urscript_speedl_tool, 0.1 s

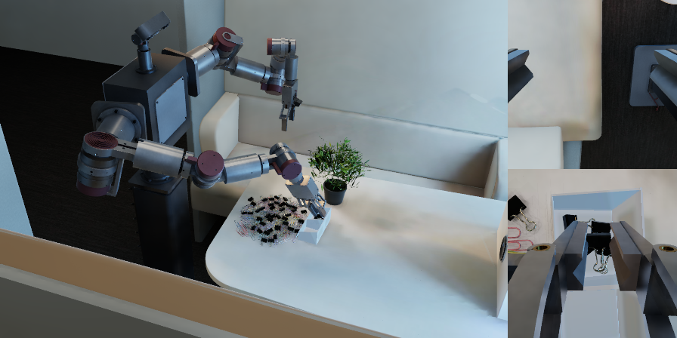R 227 1218 1510, 42 87 24, 84 -28 -47, 17. L 142 1158 2011, -2 100 0, -36 -1 -93, 82. Camera 1267, 0 56 83, 100 0 0

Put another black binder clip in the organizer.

speedl(in_tool([0.004, 0.002, -0.003, 0.00, 0.00, 0.00]), a=5) # right
rq_move(155) # right
speedl(in_tool([0.000, 0.000, 0.000, 0.00, 0.00, 0.00]), a=5) # left
rq_move(2) # left
